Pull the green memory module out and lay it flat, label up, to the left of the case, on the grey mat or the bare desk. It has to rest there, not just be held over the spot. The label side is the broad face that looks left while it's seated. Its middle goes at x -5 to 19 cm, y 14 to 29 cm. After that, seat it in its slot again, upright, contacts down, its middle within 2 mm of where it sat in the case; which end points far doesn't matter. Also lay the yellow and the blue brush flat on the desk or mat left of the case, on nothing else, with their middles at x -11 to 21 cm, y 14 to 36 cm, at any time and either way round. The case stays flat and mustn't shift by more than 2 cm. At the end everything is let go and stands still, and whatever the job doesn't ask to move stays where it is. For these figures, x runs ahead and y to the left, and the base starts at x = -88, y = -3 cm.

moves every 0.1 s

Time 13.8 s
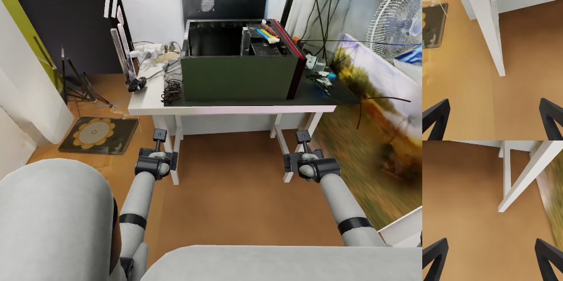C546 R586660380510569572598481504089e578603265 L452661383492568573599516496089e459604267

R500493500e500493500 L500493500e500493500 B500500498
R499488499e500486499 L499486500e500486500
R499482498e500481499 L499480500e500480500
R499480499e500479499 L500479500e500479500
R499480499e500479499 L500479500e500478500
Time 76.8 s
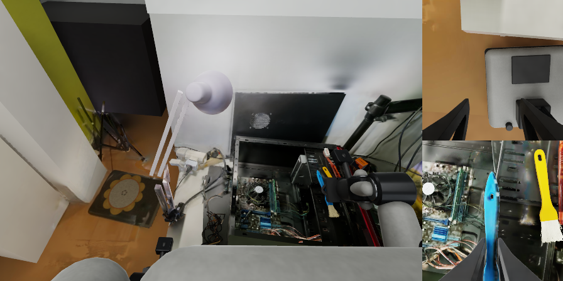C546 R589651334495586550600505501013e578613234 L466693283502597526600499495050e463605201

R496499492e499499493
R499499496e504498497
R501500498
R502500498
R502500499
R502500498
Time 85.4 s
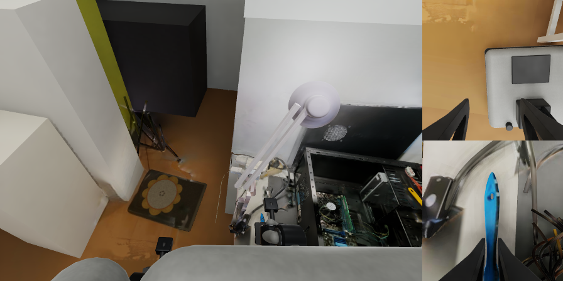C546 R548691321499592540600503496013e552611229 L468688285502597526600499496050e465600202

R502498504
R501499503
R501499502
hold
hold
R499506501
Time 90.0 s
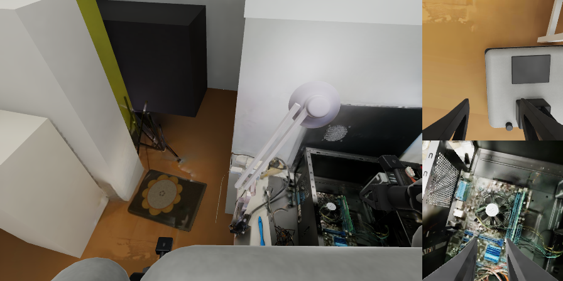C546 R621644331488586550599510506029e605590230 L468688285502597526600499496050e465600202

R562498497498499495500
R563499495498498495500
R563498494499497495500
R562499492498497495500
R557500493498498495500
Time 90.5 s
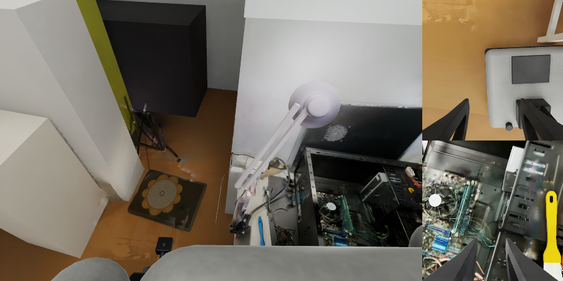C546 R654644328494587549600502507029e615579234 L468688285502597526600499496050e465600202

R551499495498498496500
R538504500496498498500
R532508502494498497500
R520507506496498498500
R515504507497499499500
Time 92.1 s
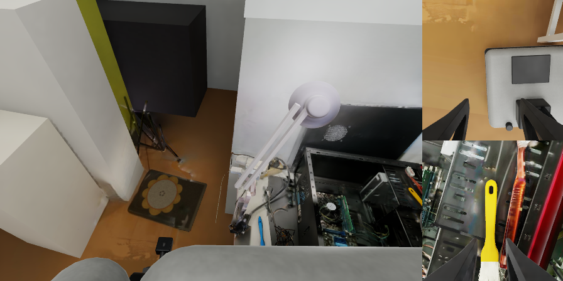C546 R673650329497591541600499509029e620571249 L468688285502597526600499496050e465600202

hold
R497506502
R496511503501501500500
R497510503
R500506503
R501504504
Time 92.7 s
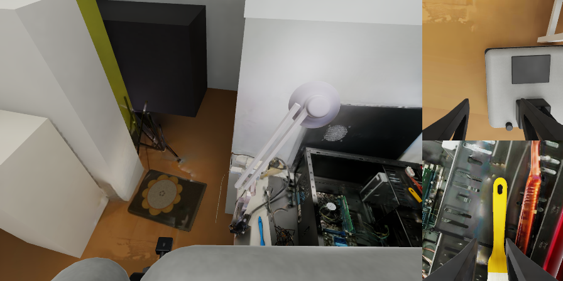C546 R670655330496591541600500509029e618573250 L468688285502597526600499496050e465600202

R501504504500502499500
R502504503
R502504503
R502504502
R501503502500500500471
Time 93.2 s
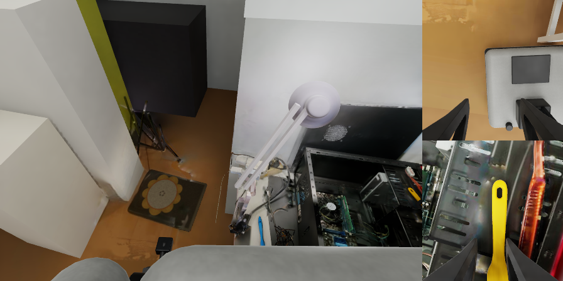C546 R670658331497591541600500508022e617574253 L468688285502597526600499496050e465600202

R502500501500500499471
R501500500500501499484
R501499500501501500488
R501500499500501500488
R501500499500501500488
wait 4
R499491499
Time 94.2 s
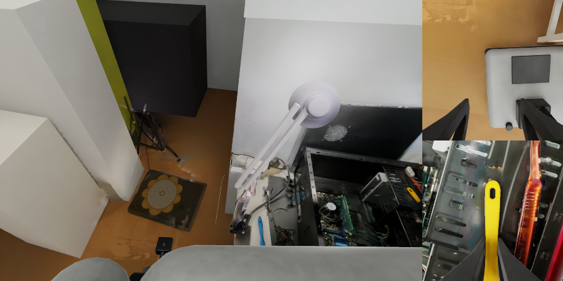C546 R670657332497591542600499508012e617574253 L468688285502597526600499496050e465600202

R497482499
R494472497
R495464497
R473476498500499500490
R453491496500500503490
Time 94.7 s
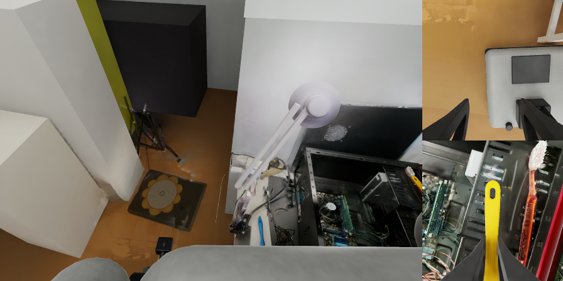C546 R662643333498589545600499507012e618573243 L468688285502597526600499496050e465600202

R438504494500501505490
R436507493501502505490
R436502498502501505490
R438498501503501505490
R438497501503500505490
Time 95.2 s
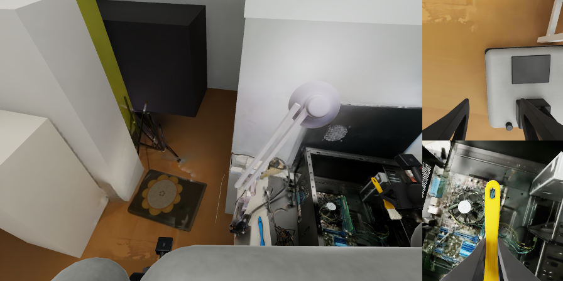C546 R630644332491587548600507506012e610585232 L468688285502597526600499496050e465600202

R438497500503500504490
R438501496502499504490
R434503494501497505490
R437503491501496504490
R437502491502495503490
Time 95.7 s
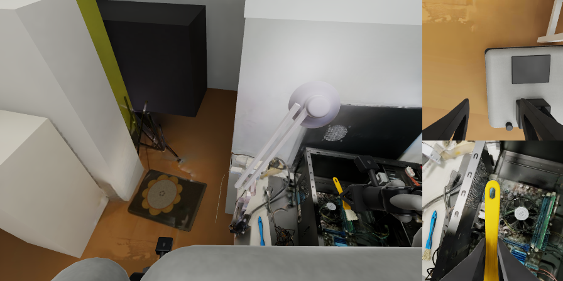C546 R598644331484584552599512511012e598595227 L468688285502597526600499496050e465600202

R438504489501495503490
R438504488501494503490
R441506488500495501490
R442509488500496501490
R447518486499498499490e487506496
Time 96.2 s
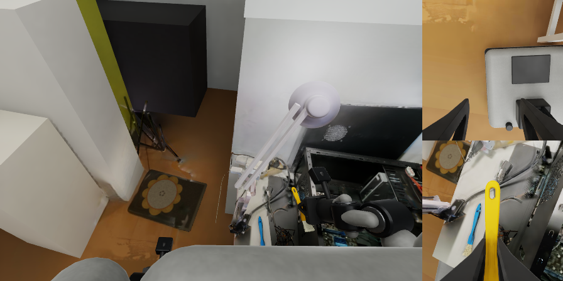C546 R566650324477584550597516519012e589601223 L468688285502597526600499496050e465600202

R452526485498500498490
R456535484497502498490
R462541485496504496490
R470546486496506496490e460512495
R476547490496507497490e455512495
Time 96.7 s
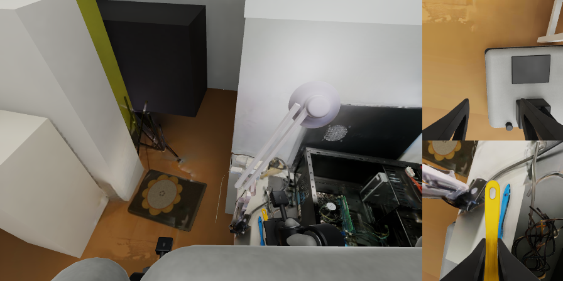C546 R546670316485588545599511512012e576605221 L468688285502597526600499496050e465600202

R482545492497508498490
R482540493498507499490
R491532496498506498490
R492526497498504498490e468504502
R494517501500503498490e469502499
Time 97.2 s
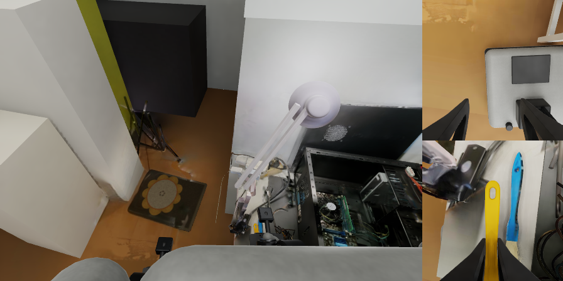C546 R540689312493591541600508501012e561608221 L468688285502597526600499496050e465600202

R493512500
R498506501
R502502501e494500500
R502499502e495500499
hold
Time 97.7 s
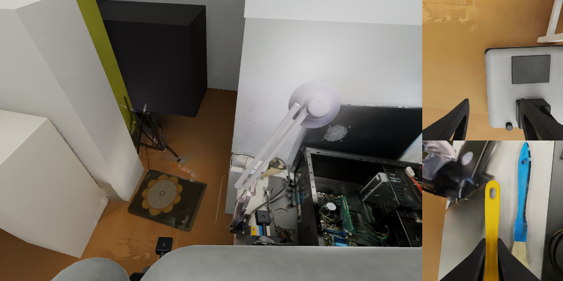C546 R539692311493591541600508500012e556609221 L468688285502597526600499496050e465600202

R500499502
R501499502
R500499501
R500505501
R500510502
R500510501
R501508501
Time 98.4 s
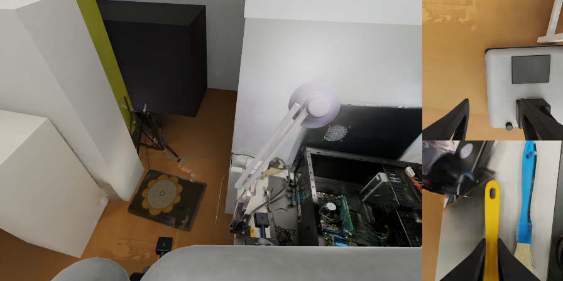C546 R538695311493591541600508500012e556609222 L468688285502597526600499496050e465600202

R501506503
R501507502
R501506502
R501506502
R501507502
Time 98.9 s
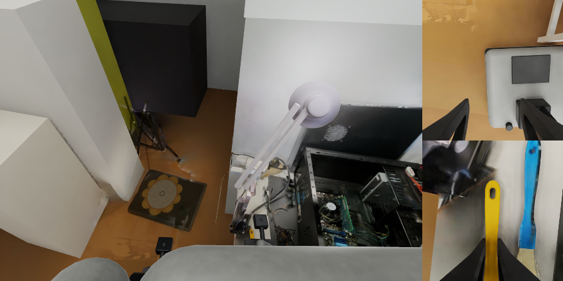C546 R538698311493591541600508500012e555609223 L468688285502597526600499496050e465600202

R501504502
R502501502
R502501502
R502501501
R501501501
hold
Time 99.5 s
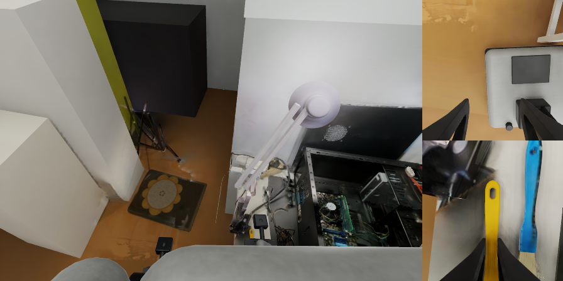C546 R538699311493591541600508500012e555609224 L468688285502597526600499496050e465600202

hold
hold
hold
R501500499499501500514
R501500499499501500513
R501500499499500500510
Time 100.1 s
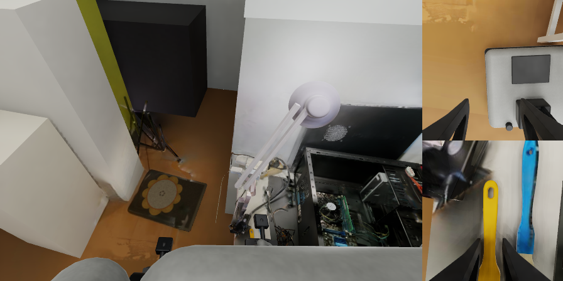C546 R539699312493591541600508499022e555610224 L468688285502597526600499496050e465600202

hold
hold
hold
R499490499
R499490499e502499496 Le501500501
R499484501
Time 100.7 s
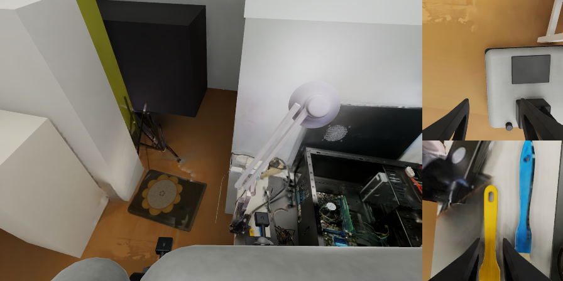C546 R539696312493591541600508499023e555609223 L468688285502597526600499496050e465600202

R501473497500498500500
R503462497
R507466494501496500500
R507473491501494501500e506494483
R506483491500495501500e502495486
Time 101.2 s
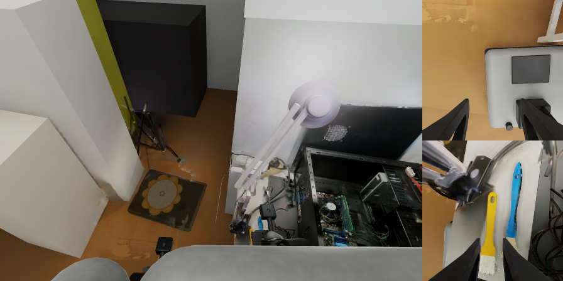C546 R541681312489590543599509506023e559607217 L468688285502597526600499496050e465600202

R507489493499498500500
R504494496
R502497498
R500500497
R500500497
R500500497
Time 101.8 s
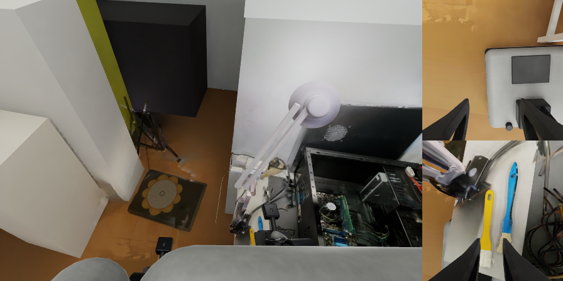C546 R542679311489590543599509507023e559607215 L468688285502597526600499496050e465600202

R500500497
hold
hold
hold
hold
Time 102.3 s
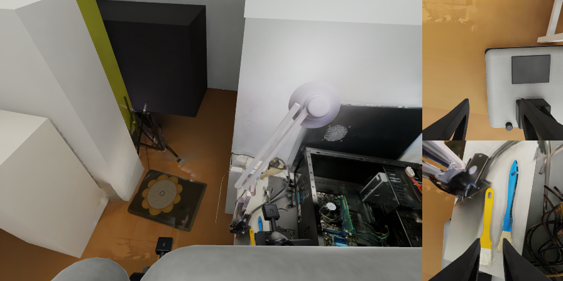C546 R542679310489590542599509507023e559607215 L468688285502597526600499496050e465600202

hold
hold
hold
hold
hold
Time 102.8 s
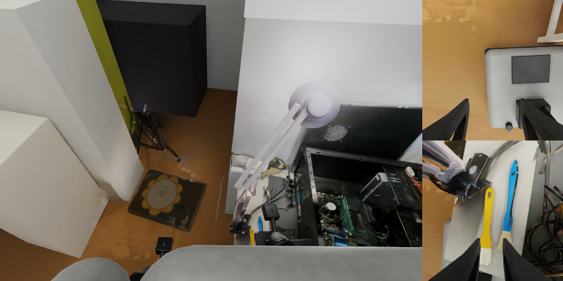C546 R542679310489590542599509507023e559607215 L468688285502597526600499496050e465600202

hold
hold
hold
hold
hold
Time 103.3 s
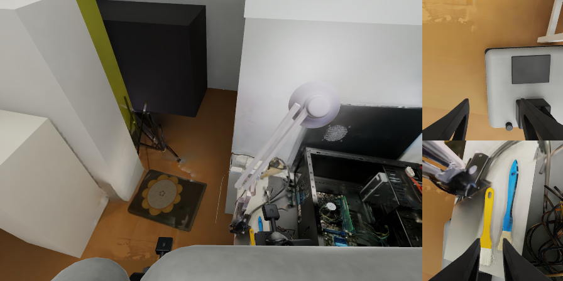C546 R542679310489590542599509507023e559607215 L468688285502597526600499496050e465600202

done
